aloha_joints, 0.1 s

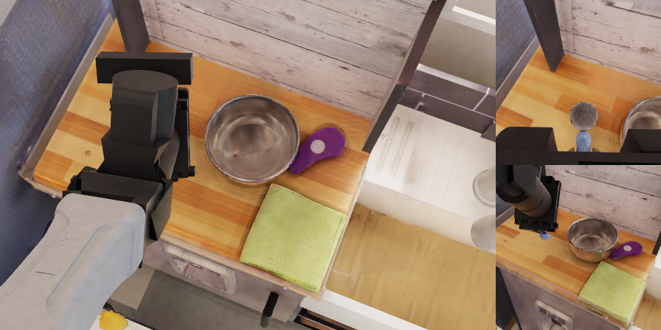R joints 12 92 43 2 -6 -6, 358 90 54, 64 25 -73, 36 -93 -1, 18. Camera 147 -102 769, 30 12 -95, 37 -93 0
[0.211, 1.608, 0.749, 0.034, -0.109, -0.109, 0.25]

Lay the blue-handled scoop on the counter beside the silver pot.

[0.225, 1.694, 0.732, 0.150, -0.085, -0.079, 0.00]
